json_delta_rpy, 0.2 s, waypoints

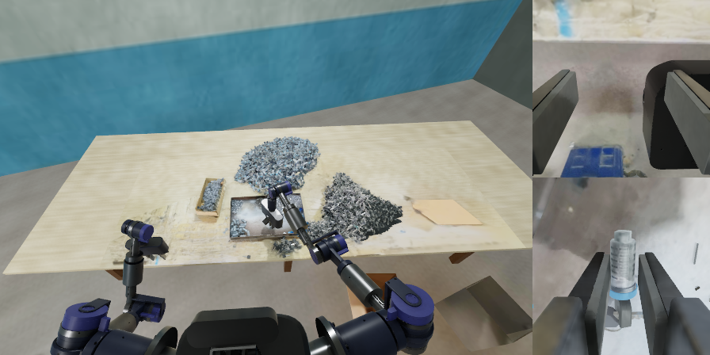R 617 -110 33, 1 0 -100, 85 53 1, 15. L 423 460 124, 3 -2 -100, 0 -100 2, 49. Camera -100 -60 1252, 67 -2 -75, -6 -100 -2

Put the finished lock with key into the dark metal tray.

{"right": {"position": {"x": 0.0, "y": 0.0, "z": -4.3}, "rotation": {"roll": 0.1, "pitch": 0.4, "yaw": 0.3}, "grip": 0.14}, "left": {"position": {"x": 0.1, "y": 0.0, "z": 0.1}, "grip": 0.53}}
